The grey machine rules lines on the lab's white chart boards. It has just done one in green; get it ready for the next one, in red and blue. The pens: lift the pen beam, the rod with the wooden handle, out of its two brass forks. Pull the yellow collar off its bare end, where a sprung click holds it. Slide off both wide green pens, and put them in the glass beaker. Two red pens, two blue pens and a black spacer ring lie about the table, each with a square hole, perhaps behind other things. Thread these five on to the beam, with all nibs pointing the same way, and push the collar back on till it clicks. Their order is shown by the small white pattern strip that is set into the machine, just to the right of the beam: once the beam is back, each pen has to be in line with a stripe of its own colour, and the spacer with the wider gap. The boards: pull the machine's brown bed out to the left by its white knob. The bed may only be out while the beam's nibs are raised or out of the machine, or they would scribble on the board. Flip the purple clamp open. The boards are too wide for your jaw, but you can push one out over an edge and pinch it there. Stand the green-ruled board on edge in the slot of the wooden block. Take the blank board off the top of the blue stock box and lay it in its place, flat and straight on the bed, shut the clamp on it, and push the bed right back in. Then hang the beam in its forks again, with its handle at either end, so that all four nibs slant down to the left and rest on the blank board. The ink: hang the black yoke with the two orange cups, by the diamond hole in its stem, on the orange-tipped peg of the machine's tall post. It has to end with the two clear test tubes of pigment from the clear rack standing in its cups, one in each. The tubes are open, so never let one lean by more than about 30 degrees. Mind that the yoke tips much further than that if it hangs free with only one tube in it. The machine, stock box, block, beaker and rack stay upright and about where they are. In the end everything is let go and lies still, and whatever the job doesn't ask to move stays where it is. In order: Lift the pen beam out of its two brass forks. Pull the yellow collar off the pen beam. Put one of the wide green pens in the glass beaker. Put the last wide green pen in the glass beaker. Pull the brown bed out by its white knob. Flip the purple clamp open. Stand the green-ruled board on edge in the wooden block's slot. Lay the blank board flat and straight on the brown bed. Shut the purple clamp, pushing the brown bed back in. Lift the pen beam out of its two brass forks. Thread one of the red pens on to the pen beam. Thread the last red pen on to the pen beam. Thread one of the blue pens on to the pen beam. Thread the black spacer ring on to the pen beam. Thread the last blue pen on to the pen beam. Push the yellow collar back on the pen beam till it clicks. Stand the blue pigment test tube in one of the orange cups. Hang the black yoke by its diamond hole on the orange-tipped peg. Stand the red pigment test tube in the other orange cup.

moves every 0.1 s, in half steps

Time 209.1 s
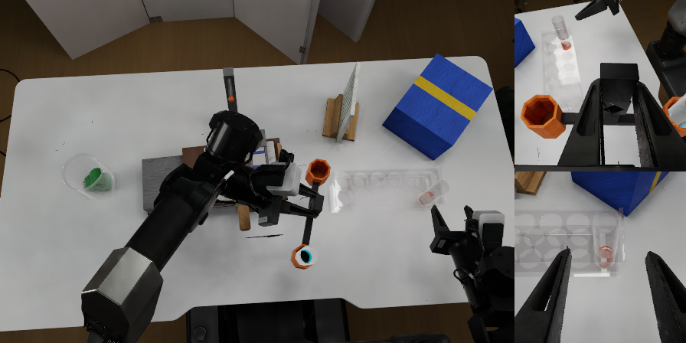C573 R593689288501543590600500499056 L525661283591535480479500402026

hold
R501512514
R501526526
R498540534
R498544536
R498534538
